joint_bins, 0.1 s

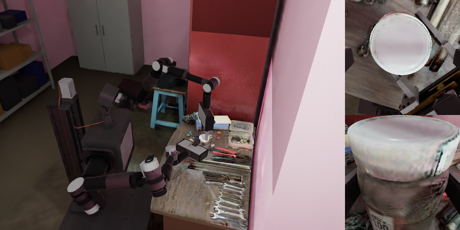R joints 24 81 -20 -105 8 30 110, 576 90 103, 51 83 -21, 85 -52 0, 59. L joints -58 97 59 -61 10 -88 134, 577 90 166, 1 0 -100, 27 -96 0, 78. Torso joints 227. Base. Camera 532 -1170 1146, -9 82 -56, 99 11 0

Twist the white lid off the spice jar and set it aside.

128 128 128 128 128 128 128 54 129 128 128 126 129 131 128 244 128 128 128 128
